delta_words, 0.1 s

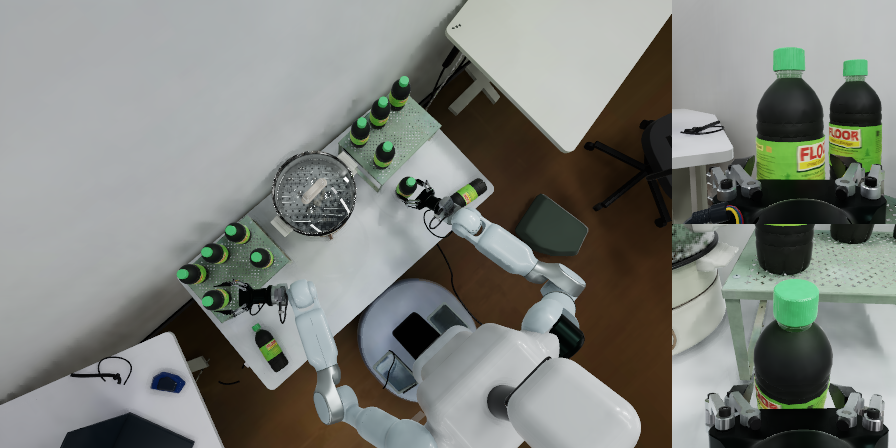R 265 1515 334, -60 58 55, 67 0 74, 79. L -400 1360 -78, -100 0 -5, -5 0 100, 80. Camera 1594, 0 99 13, 100 0 0

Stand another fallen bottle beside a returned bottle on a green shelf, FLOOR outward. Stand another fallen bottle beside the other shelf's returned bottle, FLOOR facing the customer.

R right 0 tipaway 0 close 41 L left 2 down 2 near 4 tipaway 0 close 42
